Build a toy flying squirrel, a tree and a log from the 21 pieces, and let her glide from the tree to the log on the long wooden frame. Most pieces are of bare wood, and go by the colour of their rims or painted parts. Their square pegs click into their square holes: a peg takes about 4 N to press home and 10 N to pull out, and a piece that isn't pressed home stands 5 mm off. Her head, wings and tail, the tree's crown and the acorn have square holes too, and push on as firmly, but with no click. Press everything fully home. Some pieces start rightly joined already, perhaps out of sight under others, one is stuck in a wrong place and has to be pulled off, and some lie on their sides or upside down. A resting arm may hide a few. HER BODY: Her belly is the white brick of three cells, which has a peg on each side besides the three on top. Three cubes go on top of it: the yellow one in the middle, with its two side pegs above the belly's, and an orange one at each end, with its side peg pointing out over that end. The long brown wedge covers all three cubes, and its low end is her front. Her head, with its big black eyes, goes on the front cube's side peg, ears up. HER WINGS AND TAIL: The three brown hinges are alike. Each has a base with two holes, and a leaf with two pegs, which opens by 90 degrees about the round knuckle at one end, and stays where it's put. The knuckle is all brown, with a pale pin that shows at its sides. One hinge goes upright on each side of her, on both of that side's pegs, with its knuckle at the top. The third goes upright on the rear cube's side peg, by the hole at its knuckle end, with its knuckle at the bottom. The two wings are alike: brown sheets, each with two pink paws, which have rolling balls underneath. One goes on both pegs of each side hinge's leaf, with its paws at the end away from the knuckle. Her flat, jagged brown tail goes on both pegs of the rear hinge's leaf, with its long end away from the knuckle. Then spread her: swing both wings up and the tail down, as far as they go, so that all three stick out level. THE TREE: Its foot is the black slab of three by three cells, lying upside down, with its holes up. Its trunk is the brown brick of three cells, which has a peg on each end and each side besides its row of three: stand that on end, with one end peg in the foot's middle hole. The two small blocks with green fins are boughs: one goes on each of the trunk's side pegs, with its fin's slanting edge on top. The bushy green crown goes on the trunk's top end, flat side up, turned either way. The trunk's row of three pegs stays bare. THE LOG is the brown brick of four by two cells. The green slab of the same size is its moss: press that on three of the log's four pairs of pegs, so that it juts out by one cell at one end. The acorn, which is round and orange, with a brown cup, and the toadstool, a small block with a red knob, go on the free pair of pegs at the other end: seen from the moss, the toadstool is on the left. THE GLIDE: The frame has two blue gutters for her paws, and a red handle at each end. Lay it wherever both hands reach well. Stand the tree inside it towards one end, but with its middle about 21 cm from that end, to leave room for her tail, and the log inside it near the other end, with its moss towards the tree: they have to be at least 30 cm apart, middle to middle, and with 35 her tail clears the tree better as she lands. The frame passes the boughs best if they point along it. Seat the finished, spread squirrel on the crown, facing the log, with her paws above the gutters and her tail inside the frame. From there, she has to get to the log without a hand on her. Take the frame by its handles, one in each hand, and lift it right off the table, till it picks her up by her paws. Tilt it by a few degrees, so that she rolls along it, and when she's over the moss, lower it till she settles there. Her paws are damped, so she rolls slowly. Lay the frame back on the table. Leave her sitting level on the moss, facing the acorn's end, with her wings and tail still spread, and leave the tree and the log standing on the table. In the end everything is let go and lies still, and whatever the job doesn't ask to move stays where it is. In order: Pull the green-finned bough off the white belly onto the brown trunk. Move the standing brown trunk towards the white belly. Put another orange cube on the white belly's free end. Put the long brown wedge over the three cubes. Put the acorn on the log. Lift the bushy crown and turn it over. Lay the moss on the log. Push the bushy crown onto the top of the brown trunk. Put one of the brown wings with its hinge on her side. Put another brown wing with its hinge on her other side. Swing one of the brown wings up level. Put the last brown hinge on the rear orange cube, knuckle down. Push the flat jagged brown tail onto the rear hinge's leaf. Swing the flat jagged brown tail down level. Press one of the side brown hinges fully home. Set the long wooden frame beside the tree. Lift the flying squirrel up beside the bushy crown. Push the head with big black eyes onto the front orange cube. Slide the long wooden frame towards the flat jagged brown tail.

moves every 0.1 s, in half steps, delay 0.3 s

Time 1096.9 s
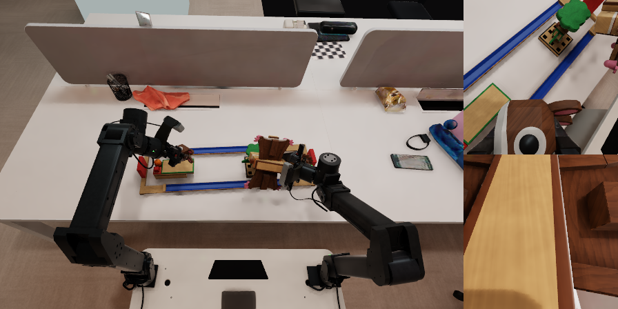C558 R537686360417522552516421559031 L463670355561574529568470433043

R497472503510498503490 L569482479494526483490
R498472505510498503490 L574484477494528483490
R498470505511498502490 L574484477492528484490
R497474503510498503490 L574488475491526486490
